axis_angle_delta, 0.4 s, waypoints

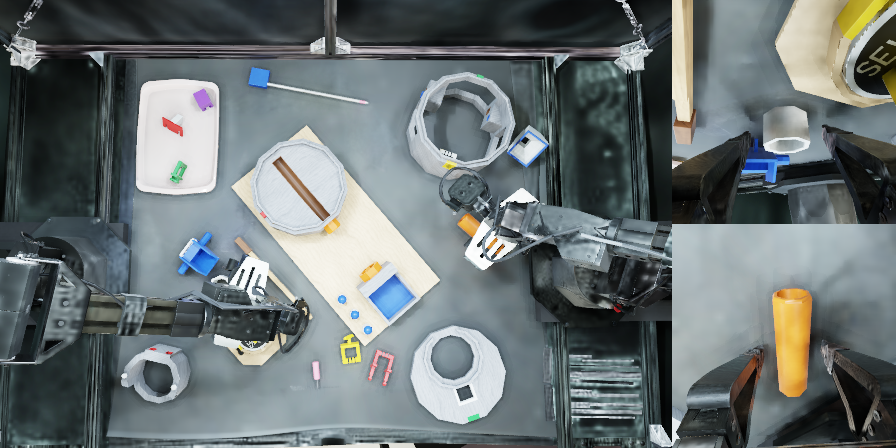R 66 -288 20, 0 0 -100, 74 -68 0, 50. L -26 201 23, 17 46 -87, -94 34 0, 62. Camera 7 6 846, 10 -2 -99, 0 -100 2

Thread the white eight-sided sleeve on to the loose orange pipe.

right position: -0.1 0.0 0.0; rotation: -0.56 0.22 0.80 0.1; gripper: 4.6
left position: 0.0 0.1 -0.1; rotation: 0.93 -0.13 0.33 0.4; gripper: 5.8
